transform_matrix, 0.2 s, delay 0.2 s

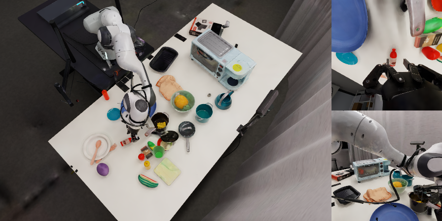R 660 -407 74, -11 -29 -95, 93 -36 0, 55. Camera 1142 -617 1380, -30 34 -89, 74 67 0
matrix: 0.345 0.932 -0.108 0.660 0.887 -0.362 -0.288 -0.407 -0.307 0.003 -0.952 0.074; gripper: 0.055

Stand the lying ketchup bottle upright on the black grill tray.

matrix: 0.338 0.934 -0.115 0.652 0.889 -0.357 -0.288 -0.422 -0.310 -0.005 -0.951 0.041
